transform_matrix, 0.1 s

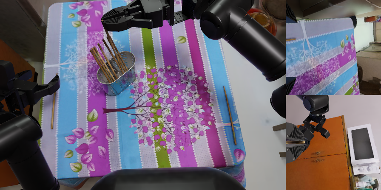R 498 71 326, -18 98 -8, 97 17 -17, 5. L 469 319 117, 76 -25 -60, -29 -96 4, 94. Camera 151 10 769, 30 -3 -95, -9 -100 0
right matrix: 0.149 0.972 -0.182 0.498 0.111 0.166 0.980 0.071 0.983 -0.166 -0.083 0.326; gripper: 0.005
left matrix: 0.584 -0.289 0.759 0.469 -0.143 -0.957 -0.254 0.319 0.799 0.040 -0.600 0.117; gripper: 0.094

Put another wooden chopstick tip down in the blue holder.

right matrix: 0.156 0.971 -0.183 0.493 0.119 0.165 0.979 0.066 0.981 -0.174 -0.089 0.291; gripper: 0.000
